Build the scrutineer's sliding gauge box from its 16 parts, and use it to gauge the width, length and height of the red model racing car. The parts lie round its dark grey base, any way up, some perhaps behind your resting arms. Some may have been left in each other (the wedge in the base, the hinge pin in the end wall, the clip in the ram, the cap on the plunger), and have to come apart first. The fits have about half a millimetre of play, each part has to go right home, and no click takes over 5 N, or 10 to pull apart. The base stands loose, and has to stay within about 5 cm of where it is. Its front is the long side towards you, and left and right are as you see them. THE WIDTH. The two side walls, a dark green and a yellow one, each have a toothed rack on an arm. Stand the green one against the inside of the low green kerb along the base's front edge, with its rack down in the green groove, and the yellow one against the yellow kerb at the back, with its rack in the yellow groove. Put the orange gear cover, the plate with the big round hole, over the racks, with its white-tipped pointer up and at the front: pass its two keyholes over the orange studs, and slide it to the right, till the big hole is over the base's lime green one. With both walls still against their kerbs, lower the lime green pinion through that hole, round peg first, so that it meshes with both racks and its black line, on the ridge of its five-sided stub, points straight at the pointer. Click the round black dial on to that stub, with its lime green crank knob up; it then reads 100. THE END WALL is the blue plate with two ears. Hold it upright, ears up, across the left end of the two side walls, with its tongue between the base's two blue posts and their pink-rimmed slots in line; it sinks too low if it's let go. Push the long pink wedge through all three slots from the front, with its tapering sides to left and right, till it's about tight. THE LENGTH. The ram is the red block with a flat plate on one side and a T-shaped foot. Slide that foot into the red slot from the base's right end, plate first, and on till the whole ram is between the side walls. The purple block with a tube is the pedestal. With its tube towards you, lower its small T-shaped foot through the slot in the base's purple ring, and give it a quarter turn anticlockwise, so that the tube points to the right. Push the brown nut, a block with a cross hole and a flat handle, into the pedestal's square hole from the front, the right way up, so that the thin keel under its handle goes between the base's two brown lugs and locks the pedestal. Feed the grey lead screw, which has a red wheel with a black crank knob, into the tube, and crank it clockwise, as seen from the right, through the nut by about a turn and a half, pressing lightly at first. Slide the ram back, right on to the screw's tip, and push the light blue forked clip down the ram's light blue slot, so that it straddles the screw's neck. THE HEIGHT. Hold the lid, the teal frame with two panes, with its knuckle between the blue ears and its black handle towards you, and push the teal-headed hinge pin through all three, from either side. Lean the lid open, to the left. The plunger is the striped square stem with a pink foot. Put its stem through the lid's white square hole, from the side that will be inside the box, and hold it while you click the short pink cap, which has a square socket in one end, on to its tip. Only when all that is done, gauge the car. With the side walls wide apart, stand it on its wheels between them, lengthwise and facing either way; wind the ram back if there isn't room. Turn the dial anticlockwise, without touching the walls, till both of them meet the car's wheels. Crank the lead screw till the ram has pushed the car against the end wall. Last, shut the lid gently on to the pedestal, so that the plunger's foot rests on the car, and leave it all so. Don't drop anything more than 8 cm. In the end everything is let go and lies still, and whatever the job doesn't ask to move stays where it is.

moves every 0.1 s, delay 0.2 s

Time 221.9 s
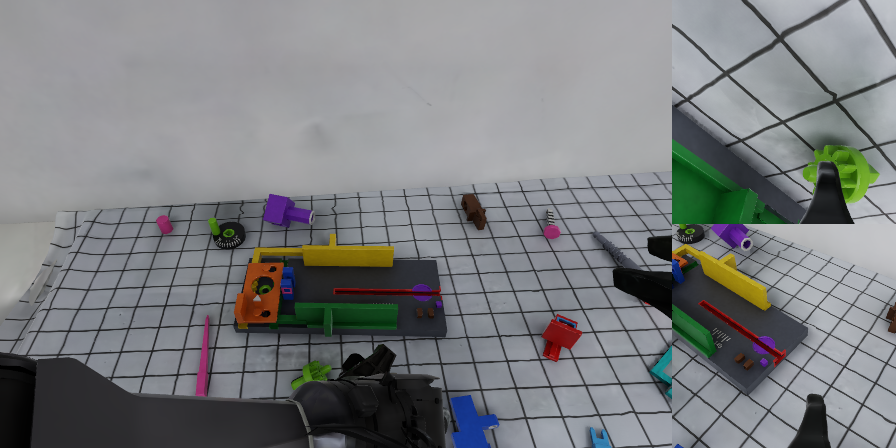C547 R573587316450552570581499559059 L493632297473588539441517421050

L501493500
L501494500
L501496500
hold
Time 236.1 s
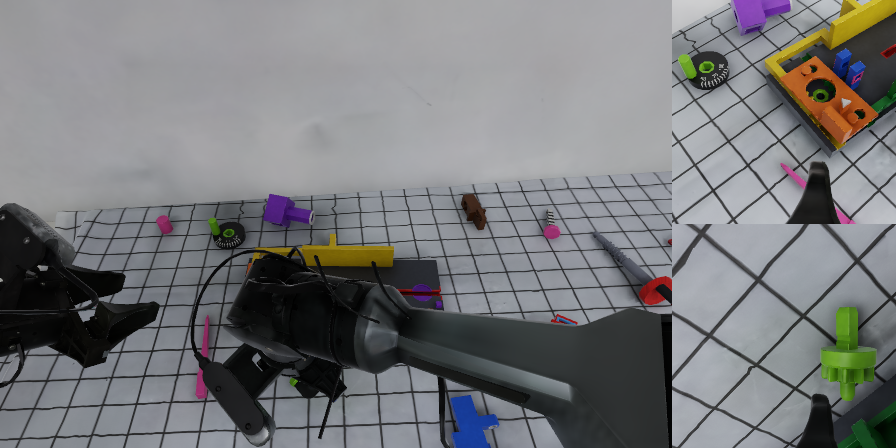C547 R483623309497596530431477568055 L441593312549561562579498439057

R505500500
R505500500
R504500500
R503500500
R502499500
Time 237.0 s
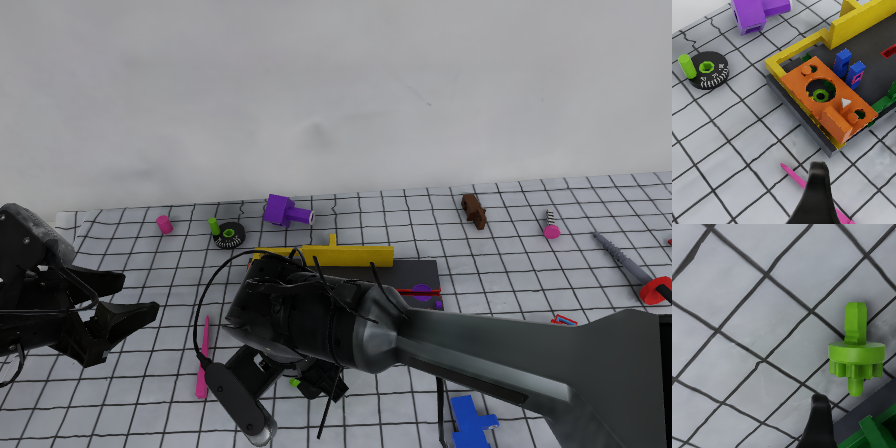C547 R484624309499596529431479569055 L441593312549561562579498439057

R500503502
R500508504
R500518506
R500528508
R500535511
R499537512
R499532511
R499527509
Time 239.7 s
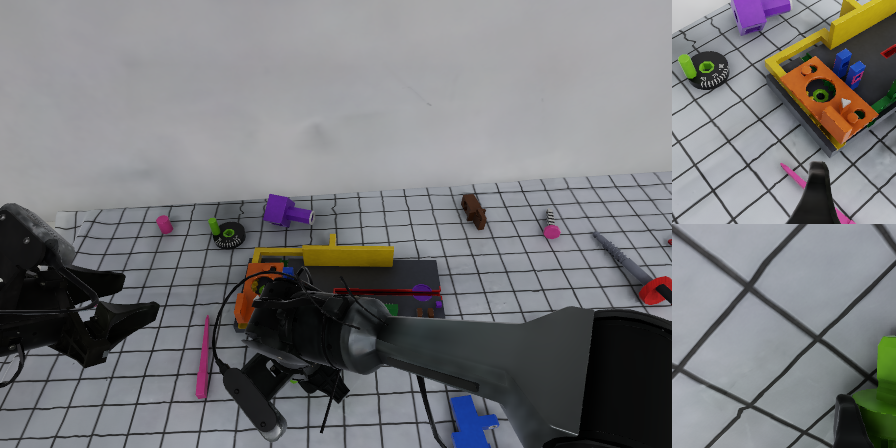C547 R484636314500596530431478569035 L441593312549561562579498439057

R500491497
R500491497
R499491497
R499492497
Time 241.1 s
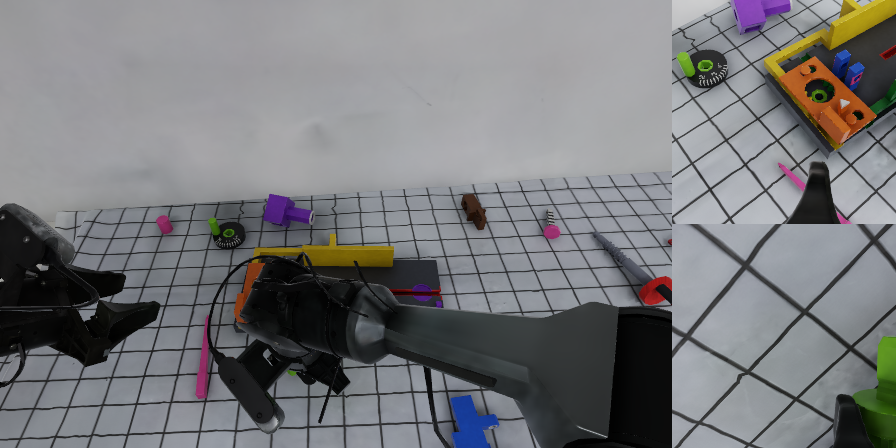C547 R484629314499596529431478569035 L442593312550561561580493441057

R504474511506500507490 L509496508491494487500
R509477522509501509490 L510496508490494486500
R510483523509501508490 L510497507491495487500
R511485533511501508490 L510497507491495487500
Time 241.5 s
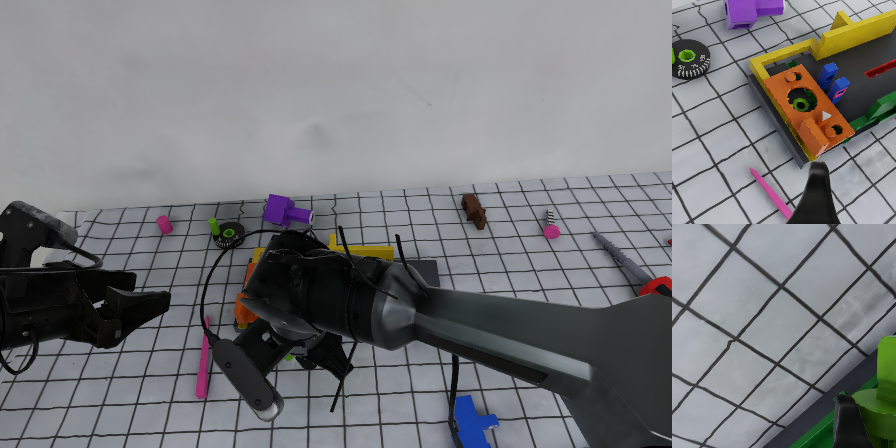C547 R486618316491594534433469567035 L445592314555559559583474450057

R513488538512501508490 L510497507491496487500
R516488542513501508490 L511496507490495487500
R511491532510500506490 L509497505492497490500
R512490531511500505490 L509497505492497490495
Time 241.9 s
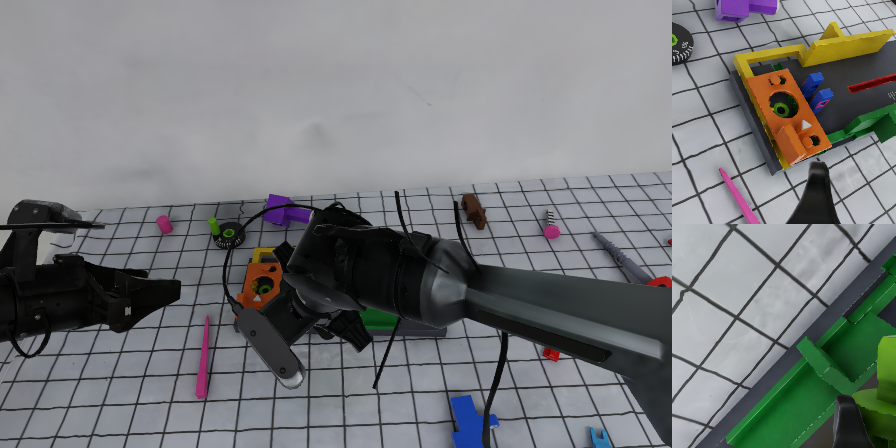C547 R491613327485588544437457564035 L448591316558558558582459459057

R515488532512499505490 L510497505492497489495
R519486537514498506490 L512496506490496488500
R514489529510499505490 L510497505492497491500
R515487527511498505490 L510497505492498490500
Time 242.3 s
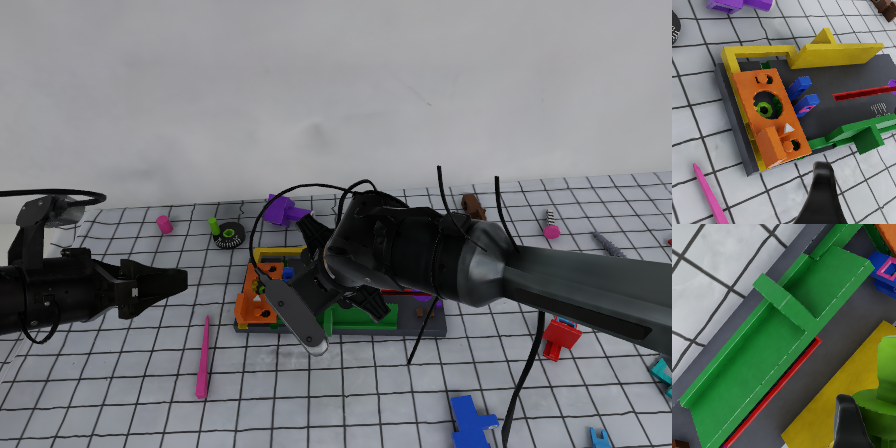C547 R495610335481583553439448560034 L450591317560557556579449466054

R518485528512497505490 L510497505491497490500
R522482532515496506490 L512497506490496488500
R516486525511497505490 L510497504492497491500
R518485522512496504490 L510497504492497491495
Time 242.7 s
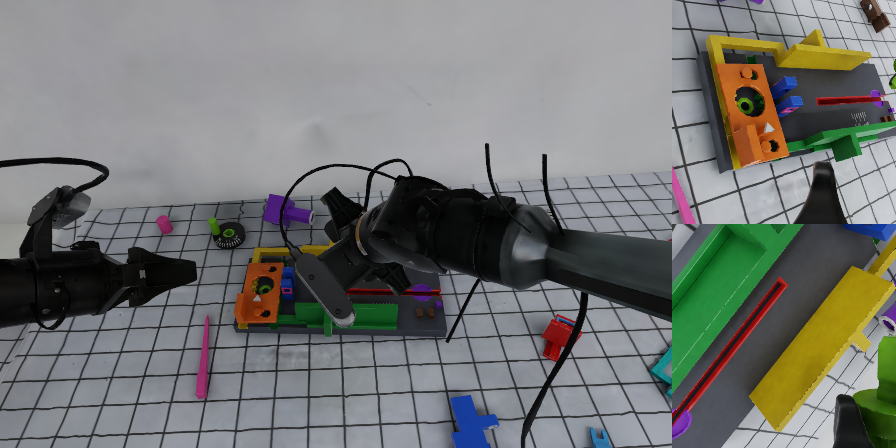C547 R503605345476574562442437552034 L452590319563555554575438477054

R521483521513495505490 L510497505490497490495
R525480522515494505490 L512497506489497488500
R530477521517492505490 L513497507487496487500
R531476516518490505490 L515497506487496486500
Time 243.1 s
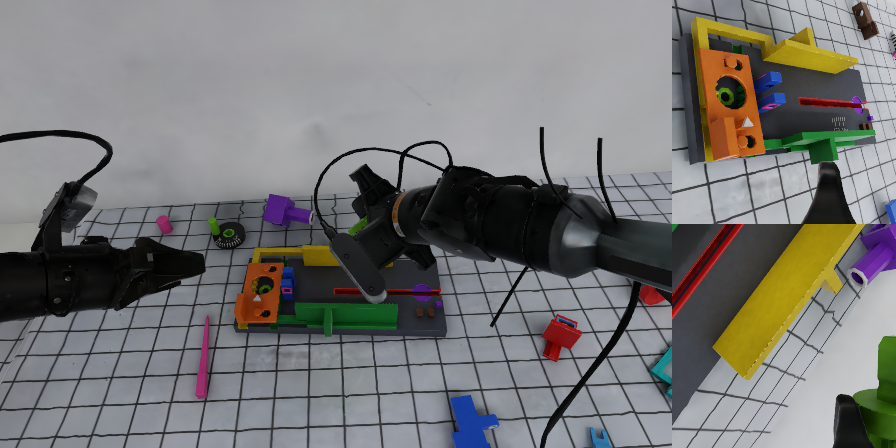C547 R511600351470564570443429541034 L455590320566554552569428488049

R526479512516491504490 L514497505488496488500
R526480504516489504490 L515497505487496488500
R528479497516487505490 L516497506485496487500
R521484494513488504490 L513498505488497489500
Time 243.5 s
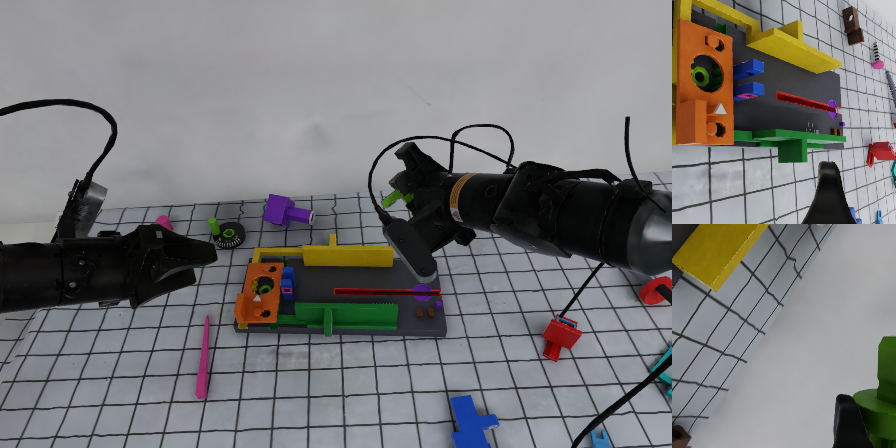C547 R520594355462552577444421526034 L458590322569553549561420500049

R519485485512487505490 L513498504487496489494
R519487477512485505490 L515498504486496488494
R516489478509487505490 L514497504488497489500
R513492472509485504490 L514498504487497490500
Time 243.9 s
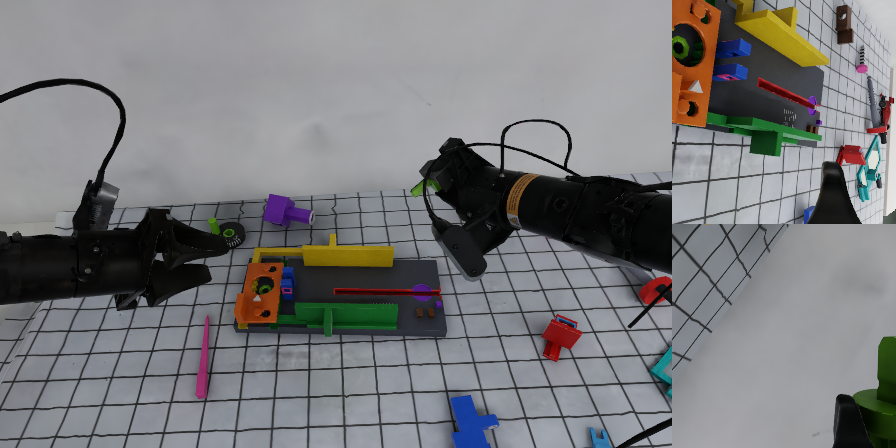C547 R530588352451539578446416508034 L461590324572551547550415516044

R510494464508484504490 L514498504487498490500
R510496461507484505490 L514498504487498490500
R507500458505484505490 L515498504486497489500
R504504455503484505490 L516497503485497489500
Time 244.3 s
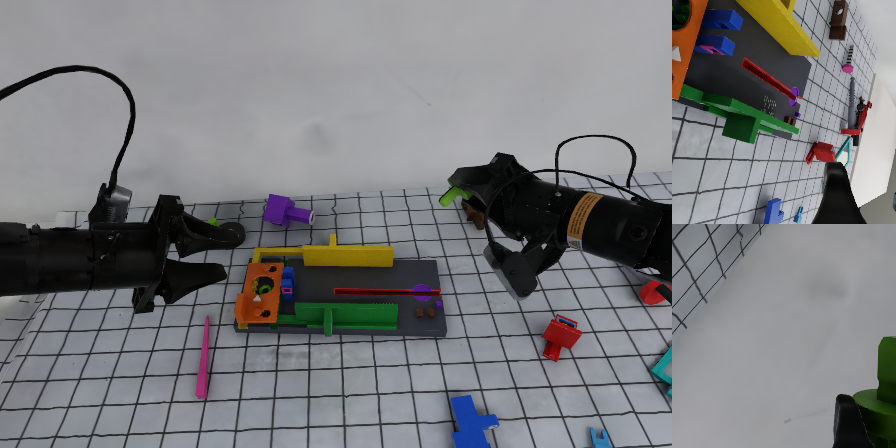C547 R536585341438529573449415490034 L465590325575550543539414532044

R502506459501486504490 L515498503486497490500
R499520470496489504490 L515498503486497490494
R498533481490492503490 L516498503485497489494
R498535488489495503490 L515498503486498491500
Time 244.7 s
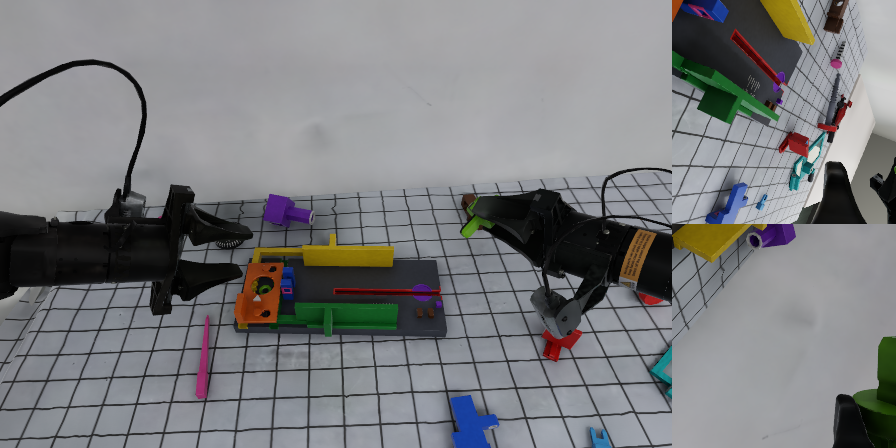C547 R538587331429525566453413482034 L468590326577549540529416546041

R498534492489496502490 L517499502484497490500
R497531494489497502490 L519499502482497489500
R497521495492498502490 L521499502479496488500
R497513495495498502490 L522499503478496487495
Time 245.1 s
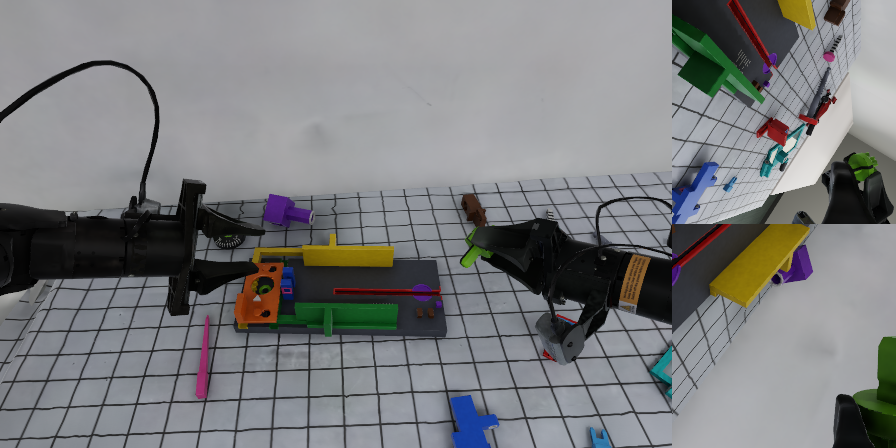C547 R538596329427531561454412490034 L473590327580547537518423561039

R497507495496498502490 L522499502477496488494
R497506495497498502490 L522499502477496488500
R497506495497498502490 L522499501477496489500
R497505496497498502490 L523500501477496489500
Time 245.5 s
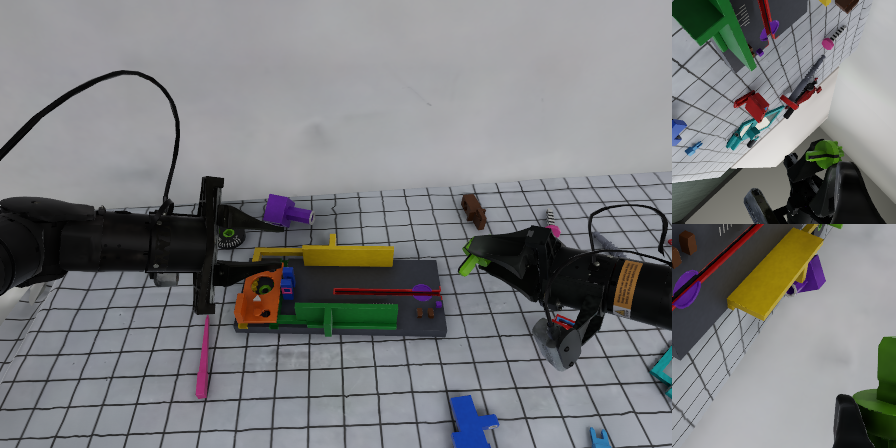C547 R538598329427533560454412492034 L478591328583545531504438579034

R498504496497499502490 L523500500476497489500
R498503497 L523500500476497489500
R499501498 L523500499476497490500
L523500498476497490500
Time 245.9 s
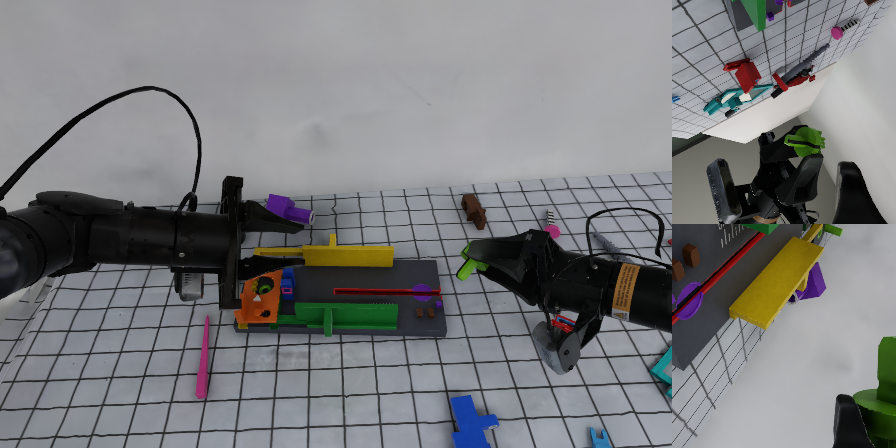C547 R537599328426533558455411493034 L485592329586543525493460592034

L524501498476497491500
L524501497475497491500
L524501497475497492500
L523501497475497492500
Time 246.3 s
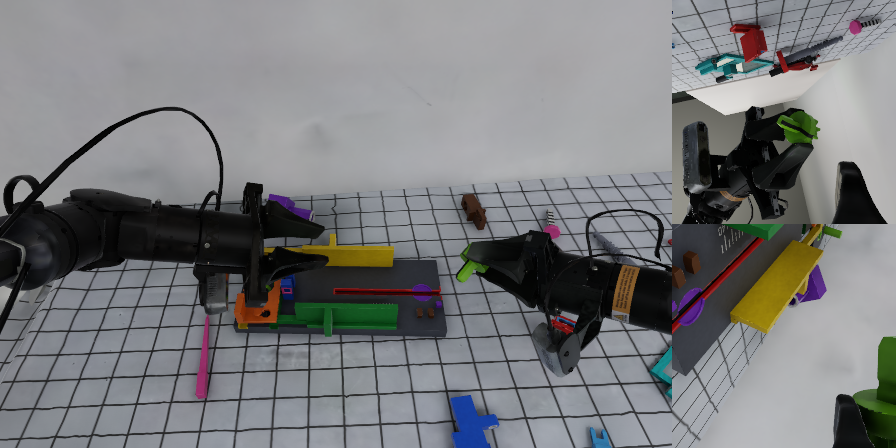C547 R537600328426533558456411494035 L492593329589541519484490598034

L524501496475498492500
L524501496475498493500
L524501495474498493500
L524501494474498493500
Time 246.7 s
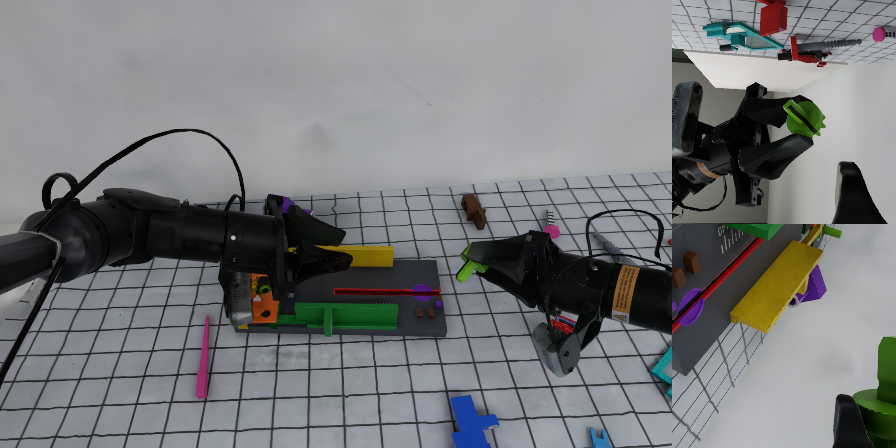C547 R537600328426533558456411494035 L499595328591539513479517596034

L524502494474498494500
L524502493474499494500
L524502493474499495500
L522502493476499495500
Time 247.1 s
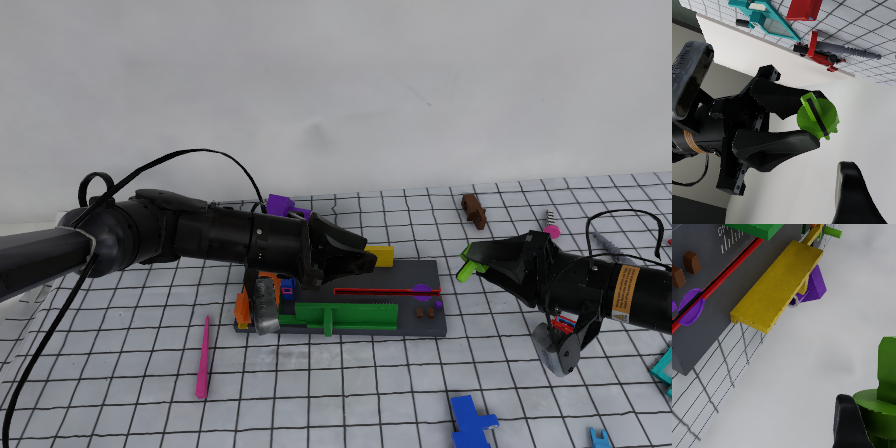C547 R537600328426533558456411494035 L505596326593537508476541588034

L517501494482500496500
L515500494485500497500
L513500494487501497500
L513500494487501497500
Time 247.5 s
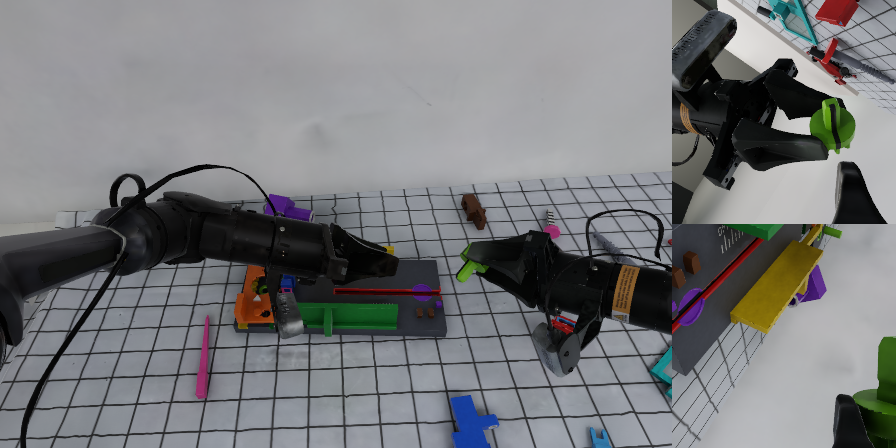C547 R537600328426533558456411494035 L510598325594535503475559577034

L512500495487501498500
L510500495490501498500
L510500495490501498500
L511500495490501498500
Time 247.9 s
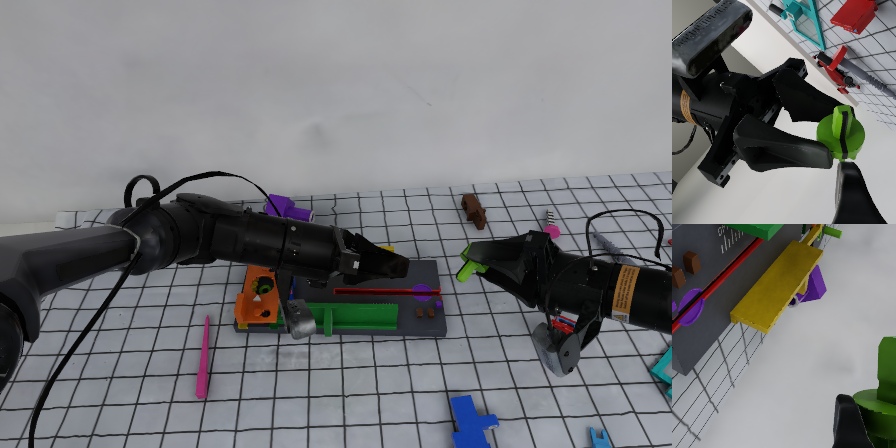C547 R537600328426533558456411494035 L512598324594534500475568569034

L509500495492502498500
L507499496495502498500
L505498497497502498500
L504498497498502499500
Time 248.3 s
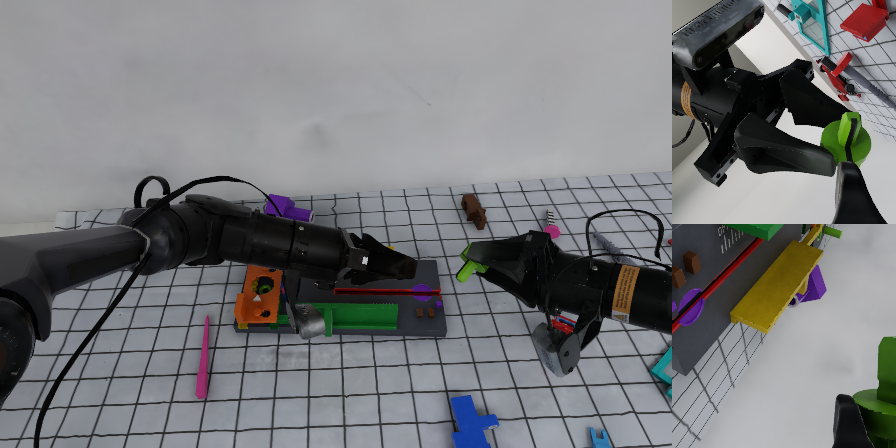C547 R537600328426533558456411494035 L514599323594534499475573564034

L504498497498502499500
L504499497498502499500
L503499497
L502500498
